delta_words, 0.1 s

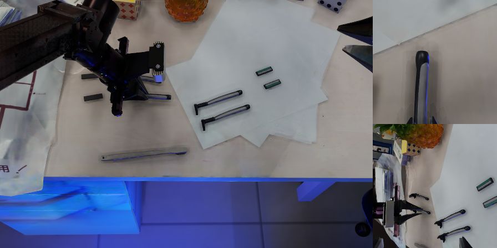R 298 504 416, -74 47 47, 53 85 -2, 54. L -55 678 404, 54 84 -1, -2 -1 -100, 9. Camera 697, 4 89 44, 100 -5 0

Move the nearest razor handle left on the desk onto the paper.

R right 0 tipaway 0 open 1 L right 21 up 38 away 5 ccw 3 close 9
